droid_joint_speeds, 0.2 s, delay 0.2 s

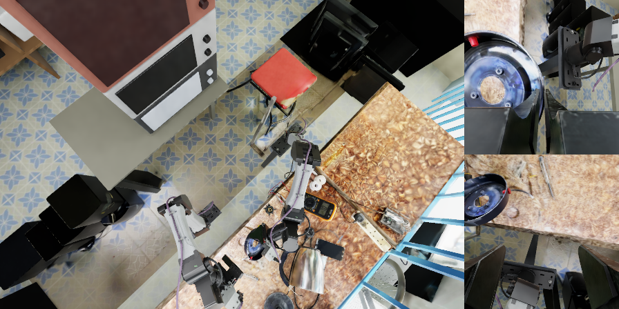R joints -14 64 88 -79 -15 -20, 217 -343 300, 60 12 -79, 18 -98 -1, 87. L joints -54 117 93 -11 46 -8, 207 -175 180, -24 -89 -40, -85 -1 52, 6. Camera 22 -125 1271, -13 13 -98, 68 73 0

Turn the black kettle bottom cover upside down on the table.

[0.10, -0.69, -0.67, 0.53, -0.70, -0.27, 0.00, 0.21, -0.29, -0.60, 1.18, -0.10, -1.30, 1.00]
